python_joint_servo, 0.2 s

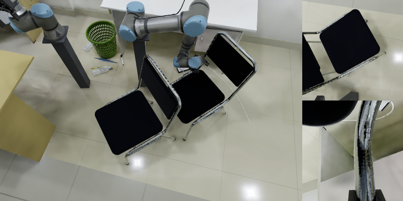R joints -196 -160 -116 25 134 124, -89 -813 -224, 60 -39 -70, 63 77 11, 22. L joints 114 -79 -79 -95 106 27, -438 179 516, -17 -35 -92, -1 94 -35, 87. Camera -1128 -422 1146, 44 2 -90, -1 -100 -3
right.servo_j([-3.414, -2.789, -2.027, 0.436, 2.339, 2.171])
right.gripper.move(0.022)
left.servo_j([1.981, -1.377, -1.386, -1.656, 1.856, 0.466])
left.gripper.move(0.087)

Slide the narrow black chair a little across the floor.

right.servo_j([-3.417, -2.782, -2.054, 0.429, 2.347, 2.133])
right.gripper.move(0.000)
